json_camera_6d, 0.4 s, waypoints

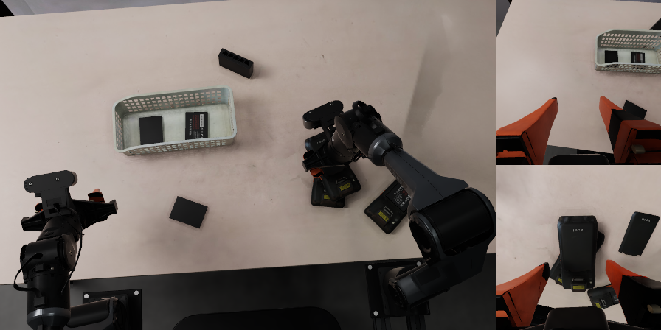R 186 -12 1073, 0 27 96, 91 -40 11, 92. L -323 65 954, -12 -33 94, 98 -19 6, 67. Camera 1105, 0 -26 -96
{"right": {"position": [0.186, -0.012, 1.073], "rotation": [-0.416, -0.875, 0.247, 0.910, -0.400, 0.112], "gripper": 0.092}, "left": {"position": [-0.323, 0.065, 0.954], "rotation": [-0.155, -0.927, -0.342, 0.981, -0.185, 0.057], "gripper": 0.067}}

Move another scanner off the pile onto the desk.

{"right": {"position": [0.187, -0.001, 1.107], "rotation": [-0.416, -0.874, 0.250, 0.909, -0.401, 0.109], "gripper": 0.092}, "left": {"position": [-0.323, 0.065, 0.954], "rotation": [-0.155, -0.927, -0.342, 0.981, -0.185, 0.057], "gripper": 0.068}}
